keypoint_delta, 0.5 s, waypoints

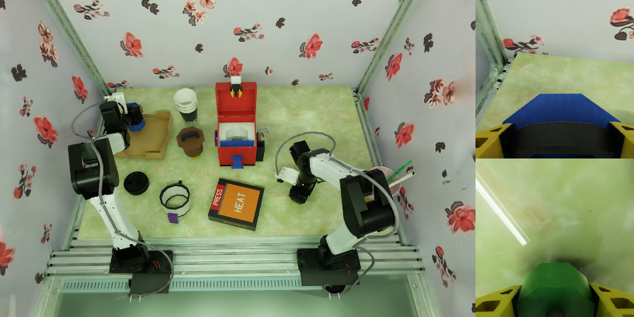R 221 959 391, 1 100 -2, 49 1 87, 44. L -441 867 713, -13 42 90, 99 -4 16, 66. Camera 985, -1 87 49, 100 1 0

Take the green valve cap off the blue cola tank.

R500500500521500538478499462 L498508503449495497530489507
